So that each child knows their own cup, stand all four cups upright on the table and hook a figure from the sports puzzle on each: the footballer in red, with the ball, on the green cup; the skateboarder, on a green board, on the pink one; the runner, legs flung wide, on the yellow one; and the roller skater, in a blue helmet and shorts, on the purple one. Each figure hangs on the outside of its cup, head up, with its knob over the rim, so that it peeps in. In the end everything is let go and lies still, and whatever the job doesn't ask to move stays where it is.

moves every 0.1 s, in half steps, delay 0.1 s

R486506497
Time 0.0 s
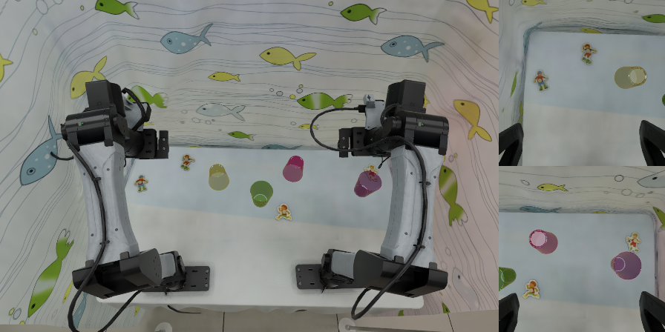C560 R577640346499587549600500503098 L444644344501590543600499500098

R470512493499502499500
R434528498499496499490
R407536502500492497490
R384546508497484497494
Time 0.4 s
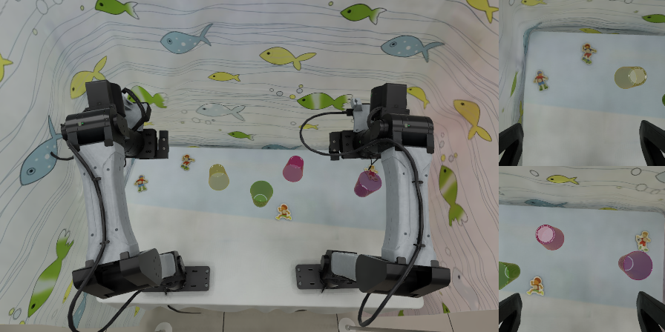C560 R569644347497589546600500508091 L444644344501590543600499500098

R373554514494480497500
R366552518494474497500
R363556521494472497500
R360542523497470497500
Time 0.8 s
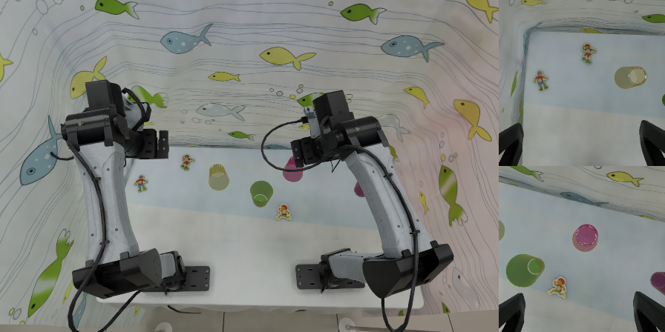C560 R545653349489590542596499527088 L444644344501590543600499500098

R356526528500468500500
R353524530500466500500
R349516538504466501500
R346518535503464503500
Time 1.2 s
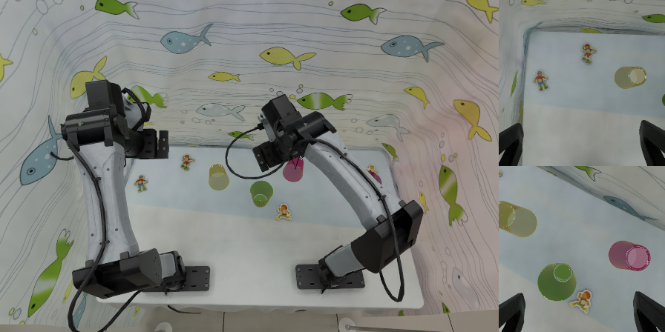C560 R524661351483592535589499545088 L444644344501590543600499500098

R346524535503464503500
R346532532501464504500
R346538529500464503500
R368554523500468503500
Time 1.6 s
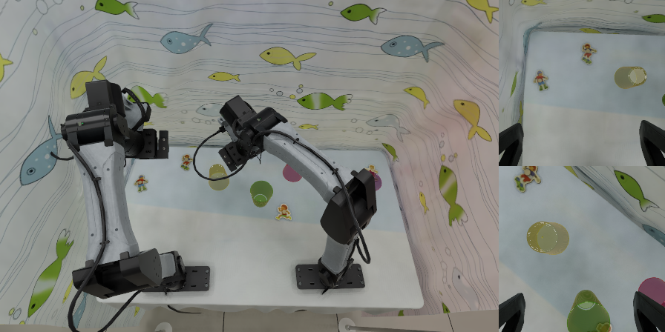C560 R497671357478593529578499562088 L444644344501590543600499500098

R390568519499472501500
R433572510499482501500
R459568507500488503500
R482538499500492503500
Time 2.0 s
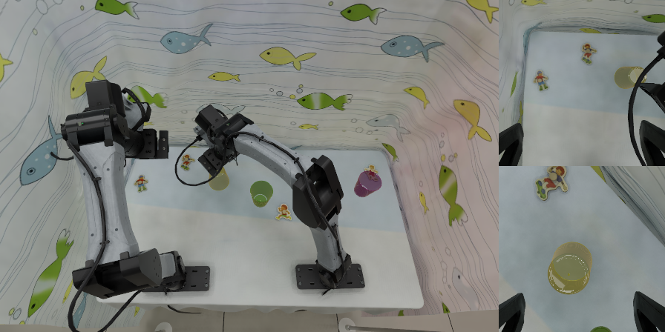C560 R482684361476594525570499571088 L444644344501590543600499500098

R492526491
R490512493
R489508494
R490510496
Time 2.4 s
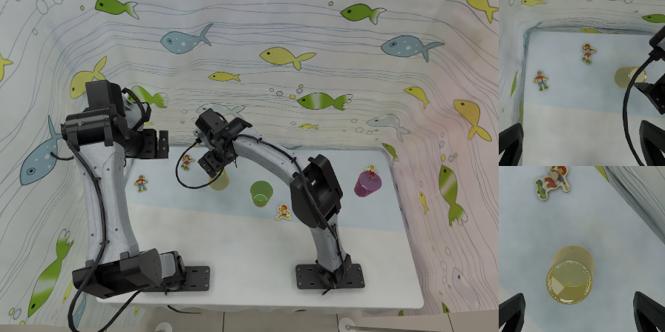C560 R481687361475594524569499572088 L444644344501590543600499500098

R489510494
R492510494
R494508494
R497504497
hold
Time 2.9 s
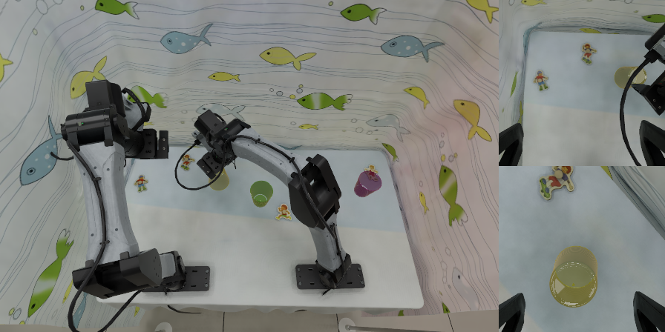C560 R480688360475594523568500573088 L444644344501590543600499500098

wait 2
R500526492499502499500
R501550484497502497500
R504566484
R501564493
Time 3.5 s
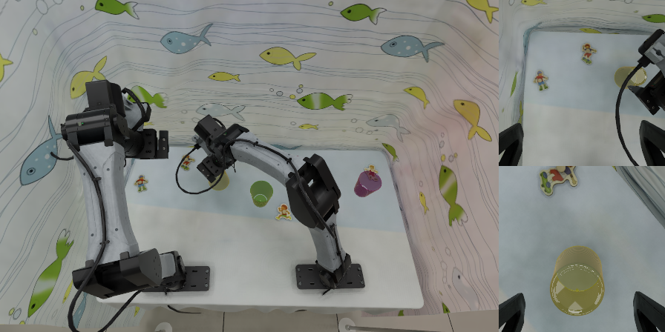C560 R479692359474594523567500574088 L444644344501590543600499500098

R499554504501504501500
R496546507503504503500
R499526504501504501495
R501510501500504500495
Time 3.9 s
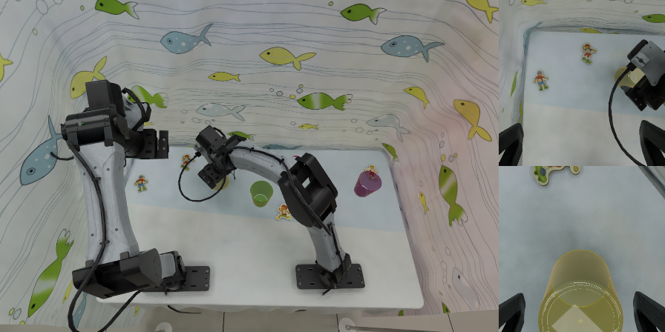C560 R479703359474594524567500574087 L444644344501590543600499500098

R503500500500504500492
R501498501500504500492
R501496501500504500492
R501496501501504501492
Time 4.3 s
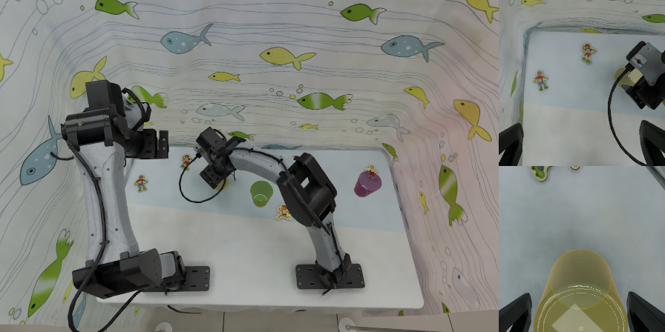C560 R479704359474594523567500574076 L444644344501590543600499500098

R500496503501504501492
R501496501500502500492
R501494501500502500492
R500494503503500500492
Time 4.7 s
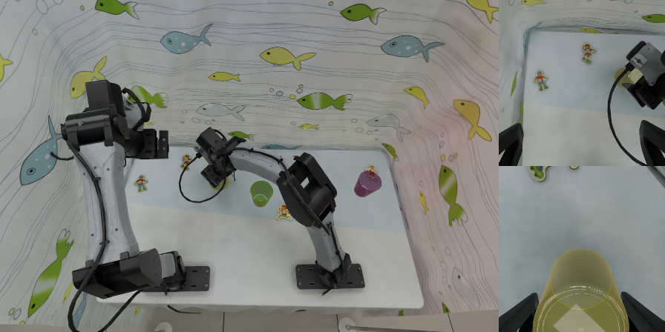C560 R479704359474594523568501573066 L444644344501590543600499500098

R500494503503500500492
R500494503501500499492
R500494503501500499495
R500494503503500500495
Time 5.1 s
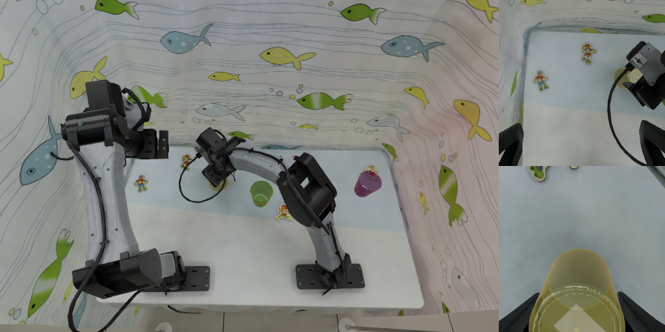C560 R479704359474594523568501573061 L444644344501590543600499500098

R500494503503500500506
R500494503
R500496503
R500496503
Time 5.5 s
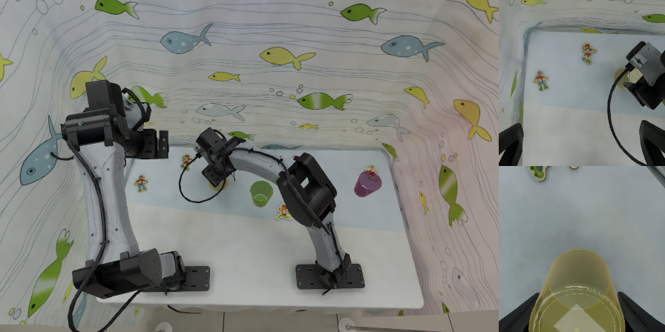C560 R479704359474594524568500573061 L444644344501590543600499500098

R500496503
R500494503
R500496503
R500496503
R500496503
R500496503
R500496503
R501496501
R501496501
R499474496496510513500 L513506493504492487500
R496450490489520525500 L528512486509482472500
R499442479477534545500 L545520489521470451500
R500446469467544561500 L557518495531458432500
R506460469460548568500 L558522499534456421500
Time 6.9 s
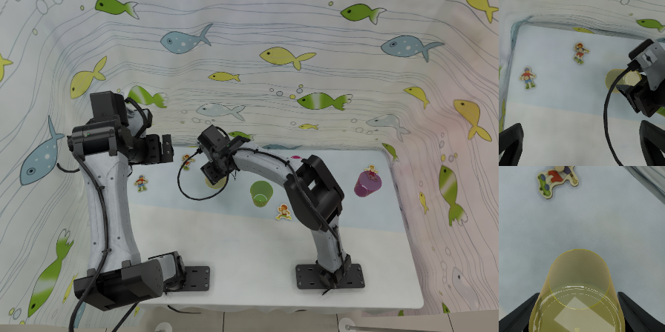C560 R478697358465590526574510566061 L447649343508587548599487508098

R506472472456546572500 L558524502534458415500
R502474470452542573500 L558524505532464410500
R504474467449536573500 L558524502529470404500
R506470466446530576500 L558526502524478400500
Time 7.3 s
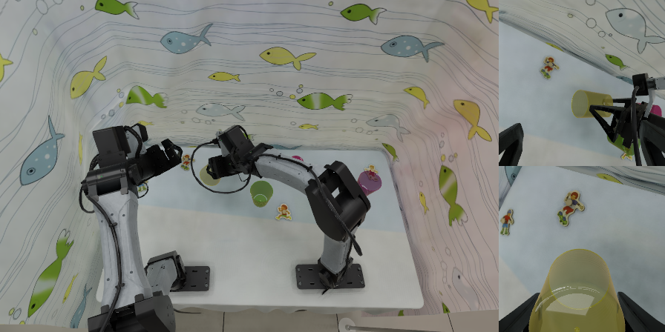C560 R480691358440575528577545545061 L453655345524568569584449521098

R507470465442524578500 L559528500519488397500
R511472463437514576500 L557528500515500401500
R514474460435506576500 L555528499512510404500
R520476460430496575500 L551528497505518414500
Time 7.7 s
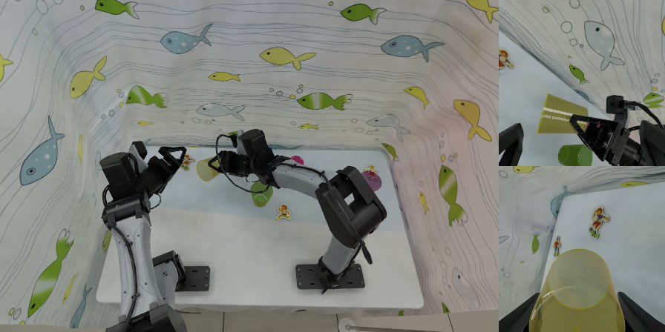C560 R482685359417548529555580523061 L457662348542540582552416515098

R524480459429486570500 L548532495496526419500
R527472468440474565500 L542530497490532431500
R528478472447466555500 L540532495486536438500
R527488476463468537500 L538526493488540448500
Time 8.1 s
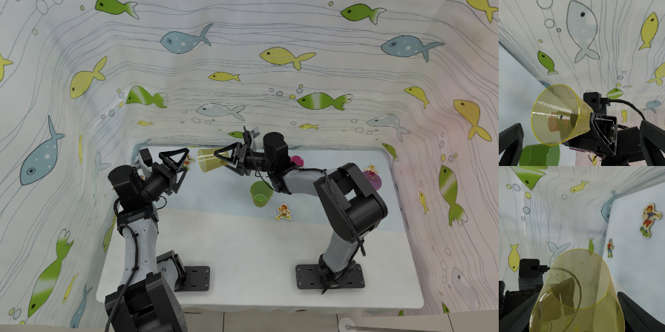C560 R486675360404517524520597512061 L461666350558519580525403505098

R524492482476472524500 L535526493487542456500
R516508482482480510500 L530516499492540469500
R510524484482484501500 L525504506500538480500
R507530487484488499500 L523504500501530487500
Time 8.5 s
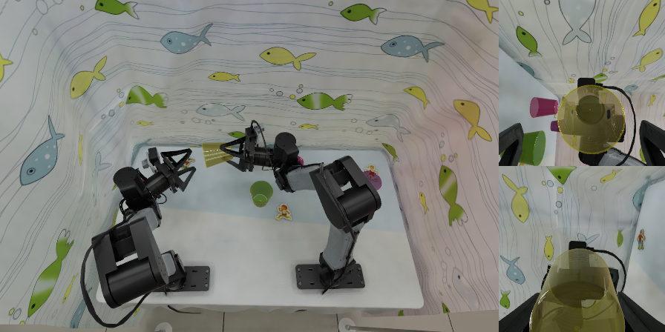C560 R489668360401498514499600508061 L464670353573505569506400500098

R506530492489492497500 L521510493497524492500
R507530493490492496500 L517502492496516496500
R506530494490494496500 L511496494499512499500
R506526494492494497500 L508492497501508499500
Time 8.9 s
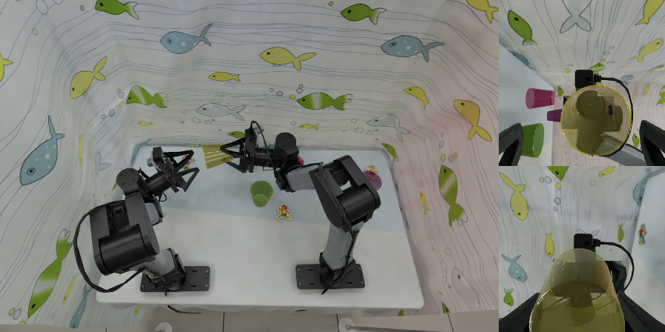C560 R490669359401498511498600504061 L466672353579500561501400499098

R503518494494496497500 L507490499503508500500
R503512494 L507492499503506500500
R500504497 L507494499501506501500
L504494499
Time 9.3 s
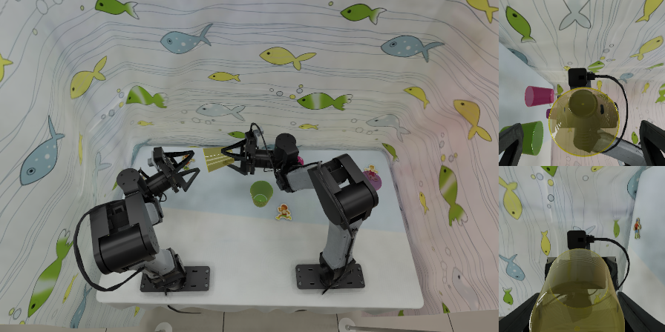C560 R490672358400499508499600501061 L466672352580500560501400499098

L501492501
L500488503507502501500
L500488503506500503500
L499496504
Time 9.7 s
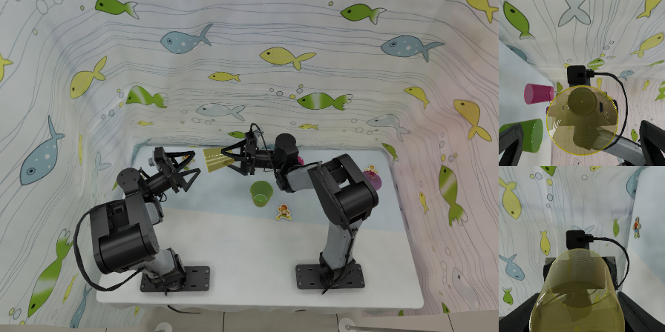C560 R490672358400500508500600500061 L467672352581500558501400498098

hold
L499492501506500503500
L500494500
L500496500
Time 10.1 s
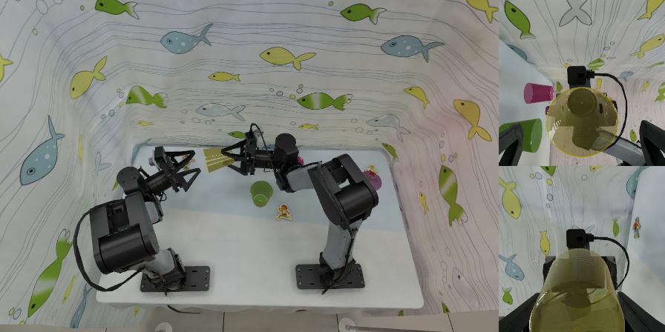C560 R490672358400500508500600501061 L467672352581500558500400500098

hold
hold
L516494510503494500500
L530492521506490500500
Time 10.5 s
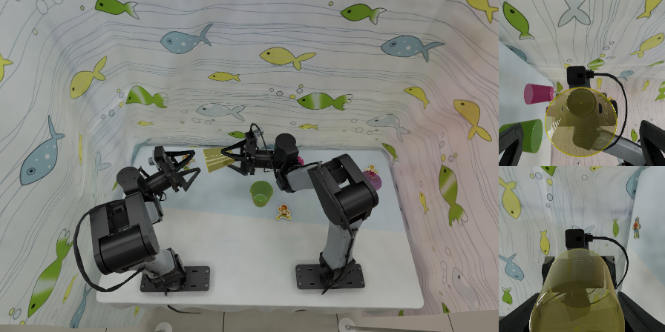C560 R490672358400500508500600501061 L467672352582500558501400499098

L545498520501492499500
L549510516493496496500
L530512510492494497495
L508512509492492497495
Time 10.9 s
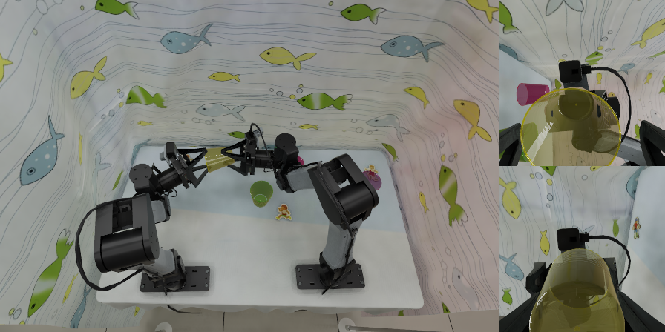C560 R490672358400500508500600501061 L476670353584499555502400494098

L494512508493490496492
L494512506494492497492
L496514504492494497492
L496512504492494497492
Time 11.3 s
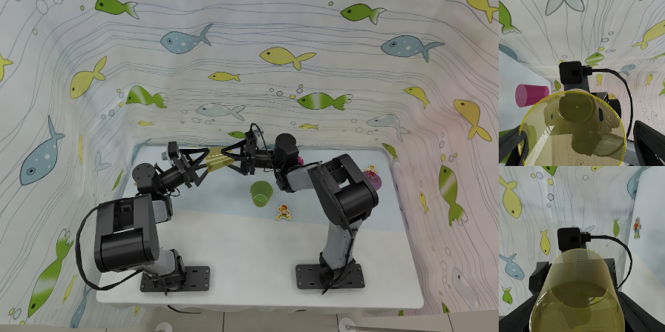C560 R490672358400499508499600502061 L477670354583499556502400495087

L496510501494496497492
L496508501496496499492
L496506501499498499492
L497502503499498499492
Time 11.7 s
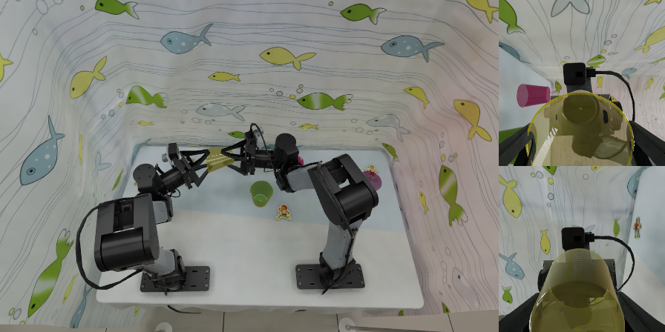C560 R490672358400499508499600502061 L477671354582499557501400497076

L499502501499498499492
L499500501499498499495
L499500501500498500495
L499500501500498500506
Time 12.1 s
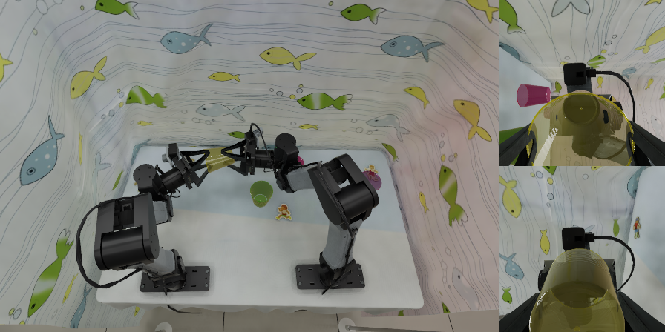C560 R490672358400499508500600502061 L477671354582499557501400497075

hold
hold
hold
R501500501499500501529
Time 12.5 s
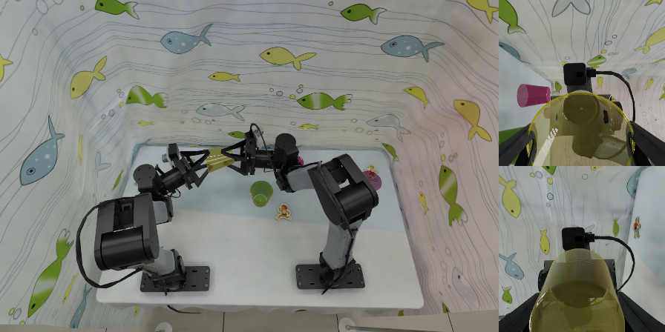C560 R490672358400500508500600502061 L477671354582499557501400497075

R501500501499500501529
R501500501500500500516
L503502494
L503502494
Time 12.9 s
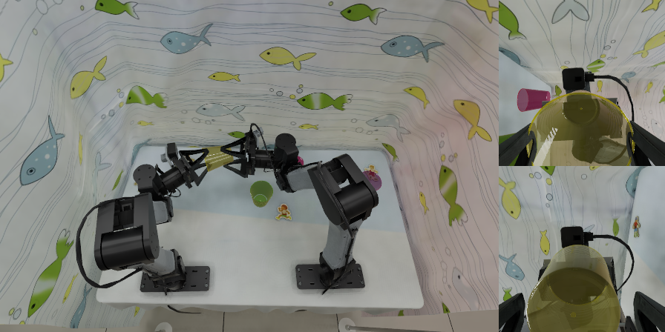C560 R490672358400500508500600500089 L476671355580499560501400497075

L504502493
L504502493
L503502494
R527492507504508501500 L492478494517506511500
R552486513506514503500 L482456496535506524500
R582474531528540492500 L473454498539504534500
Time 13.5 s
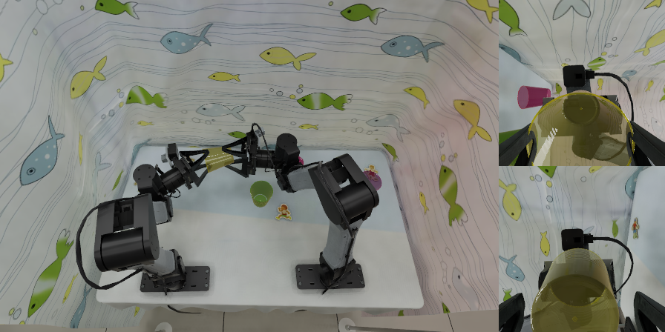C560 R492673359401500510500600500089 L476671354581500558502400497075

R596450543555560482500 L472458503539500540500
R599438543567566465500 L477474500535498541500
R599450546561566451500 L483480500534498543500
R593460546553558439500 L483488503527496547500
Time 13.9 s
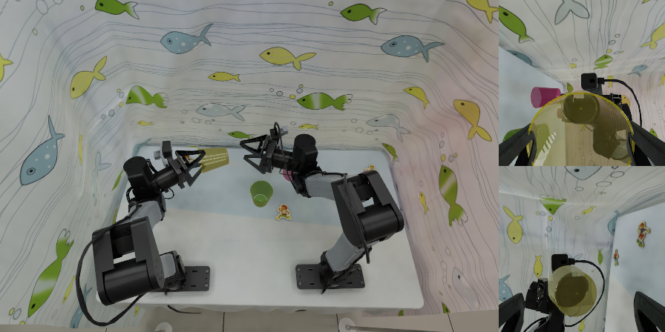C560 R507670363407510537514598510089 L473670353581509558515401494075

R590454548548550432500 L482494507522492554500
R589456550544538422500 L482506507514486568500
R589446553543528415500 L480518506504482578500
R589458547534516410500 L487526499498482589500
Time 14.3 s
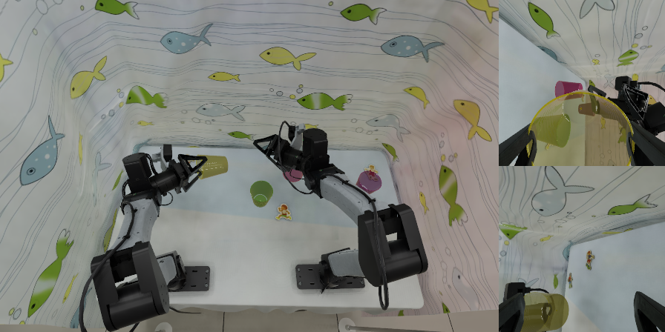C560 R521672366427539556552585509089 L473674349576530558535406503075

R590472543524508405500 L490528493493482595500
R589478539519496405500 L493524490491482596500
R589482539513490405500 L490520493491482593500
R589498533500482407500 L492524497490480592500
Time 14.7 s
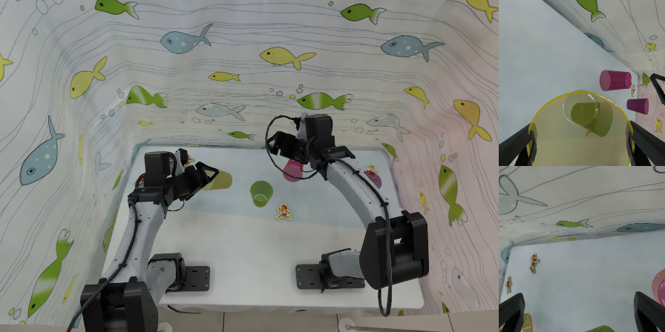C560 R531672368450565558582557507089 L478680343559561553566426512075

R592504527492476409500 L494528497488478590500
R578516519486472424500 L506538492487484586500
R562528512480472438500 L514544486487488583500
R538546504485480459500 L513542490491494568500
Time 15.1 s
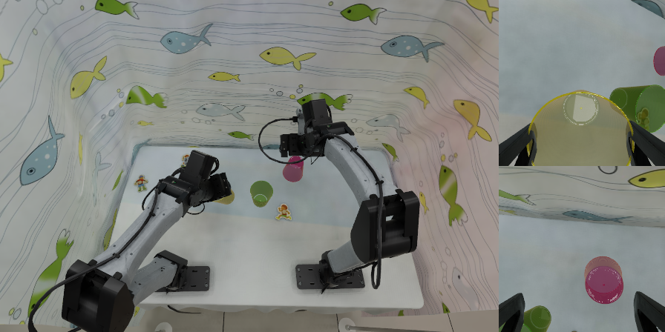C560 R544679369481589541598513515089 L486690335523589540594469515075

R523558503493488476500 L510536499496498552500
R513534501500494489500 L493536504500494534500
R507522493499496493500 L484538504501494521500
R504506496 L483524506504494513500
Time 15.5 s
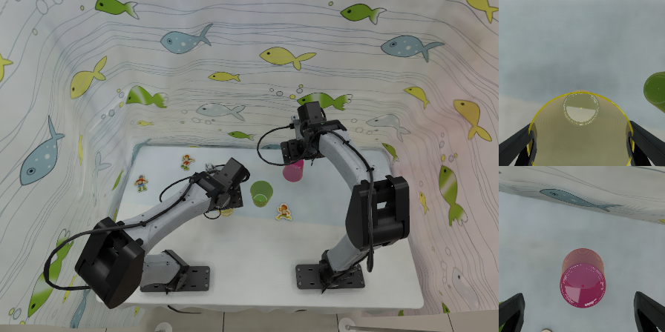C560 R547687369490593535598502521089 L489698332501595532599495513075

L484520501501496513500
L487514501501498510500
L489510503501498510500
L490508501501498507500
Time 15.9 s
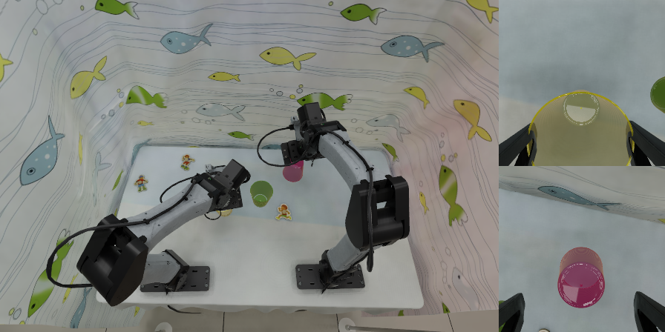C560 R548688369491594534598501522089 L488700332498595533599497515076

L490508501501498507500
L492508500501498507500
L494506500
L497502500
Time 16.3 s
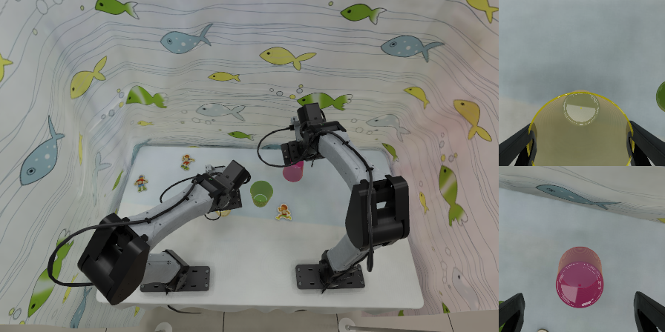C560 R548688369492594534598500522089 L487701332495594533599499516076

L499500501
hold
hold
hold
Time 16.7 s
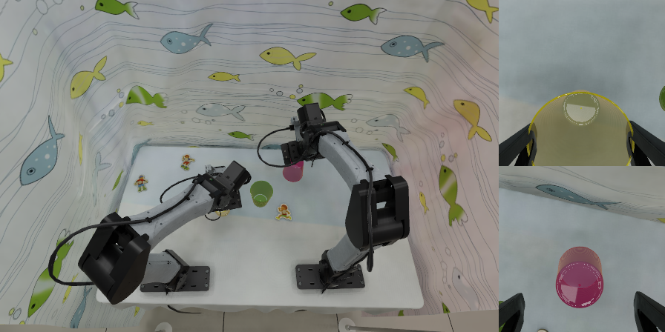C560 R548688369492594534598500522089 L487701332494594533599500516076

R500524494497500500500 L500500500499500499521
R503550489494500500500 L500500500499500499521
R504566487493500499500 L501500501499500499512
R501572493
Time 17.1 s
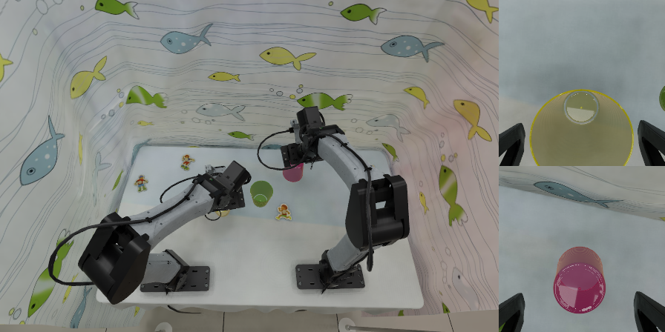C560 R548692368492593535598500522089 L487702332494594533599500516096

R499566501497500500500 L511460506503504489500
R499566504497500500500 L524416510507508479500
R500546500497500500495 L514392497506522452500
R500530497494500500495 L501384490506534426500
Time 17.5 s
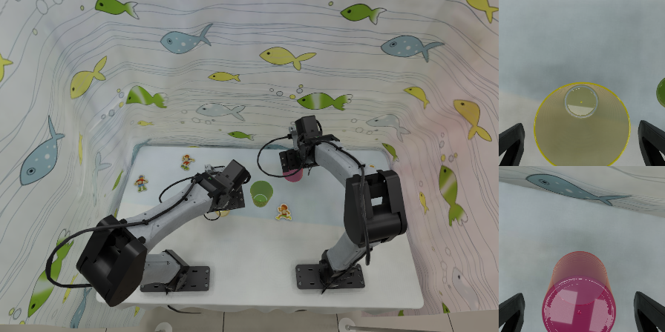C560 R548699369491593537598500522089 L487700331495595532599500515096

R501518496494500500492 L472408491506530429500
R500514497494500500492 L463436497509526438500
R500514497494500500492 L469472500502518456500
R500514497494500500492 L475490497497510469500
